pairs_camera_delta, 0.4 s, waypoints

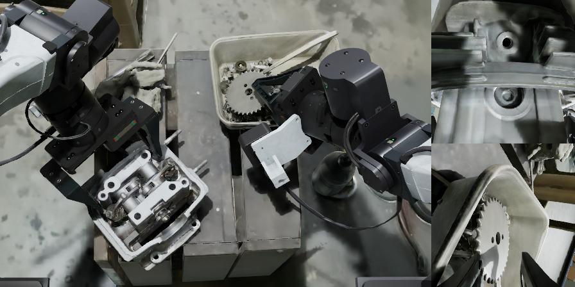R 68 -66 936, -62 -30 73, -43 -64 -63, 31. L -114 40 868, 40 65 64, 70 -67 24, 98. Camera 941, 5 -29 -95

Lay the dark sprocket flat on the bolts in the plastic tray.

R: position x=+31 y=+23 z=-36 rotation rx=-3.9 ry=+2.0 rz=-1.2 grip=+1 | L: position x=-24 y=-31 z=-38 rotation rx=+2.9 ry=-3.0 rz=+1.6 grip=+1
